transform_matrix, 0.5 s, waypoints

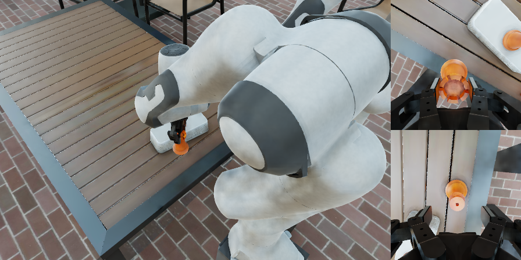R 373 -135 172, 0 1 -100, -100 -3 0, 70. L 366 181 216, 1 -1 -100, 44 -90 1, 39. Camera -70 570 937, 44 -47 -77, -73 -68 0
right matrix: 0.031 -1.000 -0.003 0.373 -1.000 -0.031 0.005 -0.135 -0.006 0.002 -1.000 0.172; gripper: 0.070
left matrix: 0.897 0.442 0.014 0.366 0.442 -0.897 -0.005 0.181 0.010 0.011 -1.000 0.216; gripper: 0.039

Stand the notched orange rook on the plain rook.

right matrix: 0.029 -1.000 -0.002 0.373 -1.000 -0.029 0.004 -0.135 -0.004 0.002 -1.000 0.172
left matrix: 0.993 0.115 0.002 0.458 0.115 -0.993 -0.002 0.074 0.002 0.003 -1.000 0.253; gripper: 0.000
